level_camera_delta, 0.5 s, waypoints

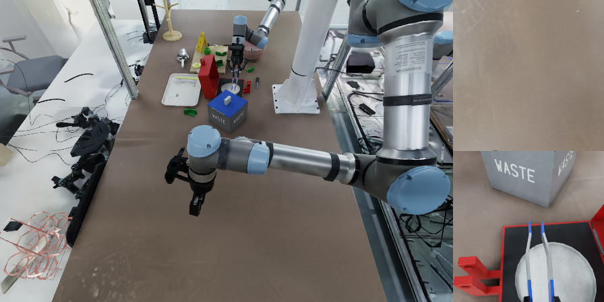R 54 925 1253, -8 81 -58, -98 3 18, 26. L -88 730 323, -11 99 -5, 24 7 97, 87. Camera 1005, 0 81 58, 100 0 0

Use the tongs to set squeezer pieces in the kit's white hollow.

R502456629537561469499 L500500500500500500501
